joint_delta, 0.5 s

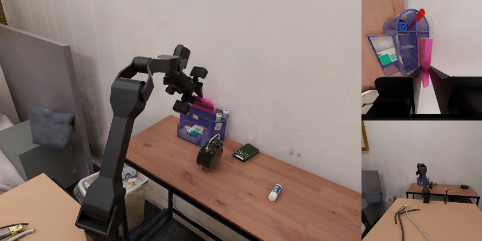R joints 18 127 111 -33 22 -76, 571 116 173, 69 -17 -71, 72 0 70, 14. Camera -196 -361 604, 69 51 -51, 60 -80 2

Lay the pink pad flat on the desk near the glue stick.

R436243225553481466497
